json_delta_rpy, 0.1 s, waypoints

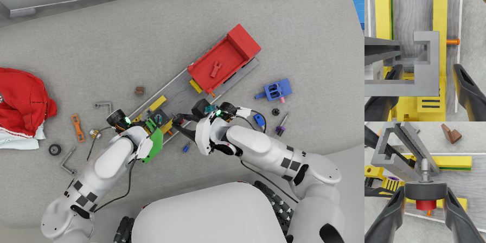R 286 -13 123, 49 70 -52, 62 -70 -35, 29. L 281 52 89, 24 -43 -87, -88 -48 -1, 41. Camera 204 9 1023, 9 -3 -100, -22 -97 1

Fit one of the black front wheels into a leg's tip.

{"right": {"position": {"x": -5.0, "y": -4.5, "z": -39.3}, "rotation": {"roll": -2.6, "pitch": 9.6, "yaw": -1.1}, "grip": 0.00}, "left": {"position": {"x": -0.5, "y": 0.2, "z": 0.1}, "rotation": {"roll": 0.1, "pitch": -0.2, "yaw": 0.0}, "grip": 1.00}}
